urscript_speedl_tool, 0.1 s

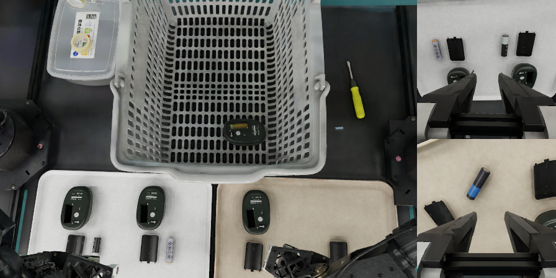R 154 729 -65, 1 100 4, -94 0 35, 33. L -224 627 -64, 0 100 -1, -100 1 9, 25. Camera 797, -3 97 24, 100 3 0

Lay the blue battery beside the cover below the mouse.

speedl(in_tool([-0.002, 0.005, 0.002, 0.00, 0.00, 0.00]), a=5) # right
rq_move(119) # right
speedl(in_tool([0.000, 0.000, 0.000, 0.00, 0.00, 0.00]), a=5) # left
rq_move(146) # left
